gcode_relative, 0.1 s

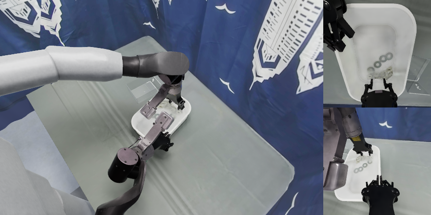R 447 -25 62, 78 15 -61, 14 -99 -7, 3. L 582 76 28, 14 5 -99, -14 99 3, 41. Camera 235 -243 754, 34 40 -85, 76 -65 0

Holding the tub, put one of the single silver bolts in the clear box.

T1 G91 G1 X0.0 Y0.0 Z0.0 A0.0 B0.0 C0.0 S0.0
T2 G91 G1 X-0.1 Y0.0 Z-2.4 A0.1 B-0.6 C-0.5 S41.1
